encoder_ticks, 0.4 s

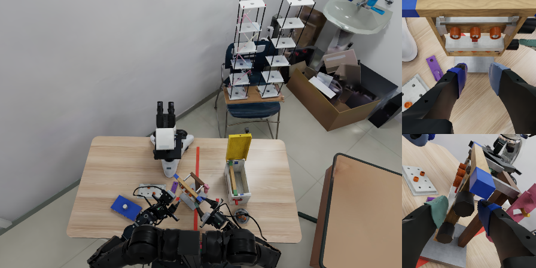R joints -2 40 -56 87 -2 -20 39, 233 -10 170, 67 74 -2, 65 -57 51, 33. L joints 19 -54 18 125 -34 -1 23, 231 92 193, 61 -54 -58, -67 -75 -1, 24. Camera -104 -26 1325, 52 1 -85, 3 -100 1
2027,2500,1415,3035,2026,1816,2492,33,2269,1437,2255,3476,1660,2041,2312,24

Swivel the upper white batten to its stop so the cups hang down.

2004,2487,1453,3034,2373,2092,2530,34,2269,1437,2255,3476,1660,2041,2312,24
